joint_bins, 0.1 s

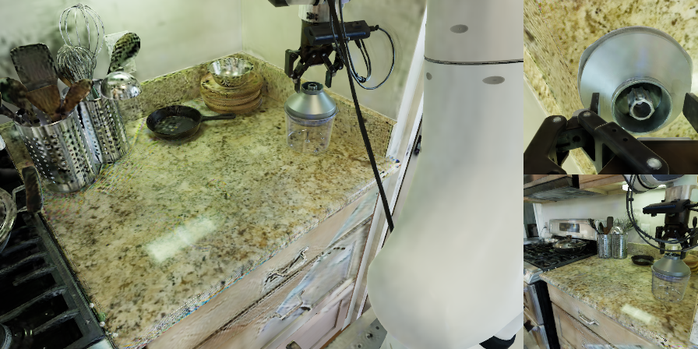R joints -6 17 -25 -106 8 123 -15, 544 -306 166, 0 -1 -100, 33 94 -1, 79. Camera -53 316 580, 62 -48 -63, -61 -79 0

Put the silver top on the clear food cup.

128 127 128 129 128 126 128 226
